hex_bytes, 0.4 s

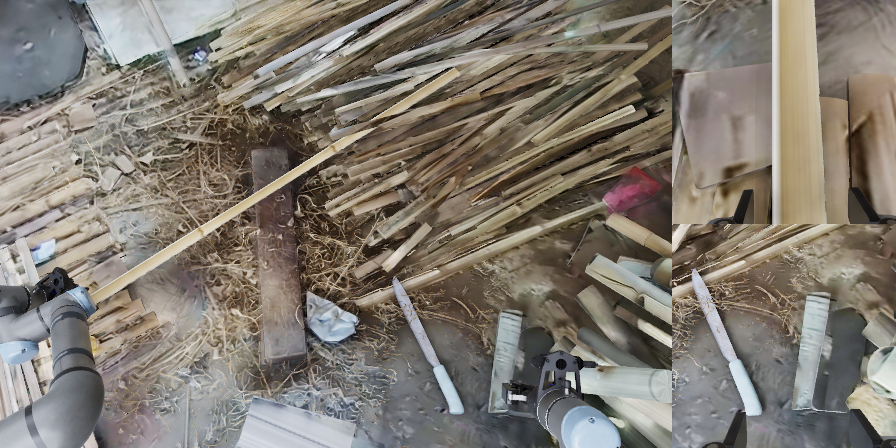R 384 1193 252, 3 90 43, 100 0 -6, 67. L -676 1542 560, 41 85 32, 53 6 -85, 62. Camera 1591, 0 89 46, 100 0 0

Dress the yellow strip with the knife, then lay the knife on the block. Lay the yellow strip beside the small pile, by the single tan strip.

81B6A6B9A85069E6AF3A7C537D57637F18367F34BE
